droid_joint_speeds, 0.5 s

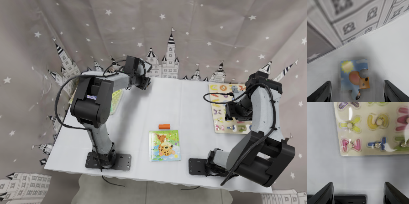R joints -21 75 62 -76 0 -22, 190 -305 135, 0 0 -100, 0 -100 0, 54. L joints -12 104 59 -8 12 14, 425 103 51, 52 -32 -79, -50 -86 2, 55. Camera -120 20 827, 47 3 -88, 6 -100 0

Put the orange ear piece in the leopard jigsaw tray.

[0.00, 0.00, 0.00, 0.00, 0.00, 0.00, 0.44, -0.01, 0.00, 0.00, 0.00, -0.01, 0.00, 0.44]
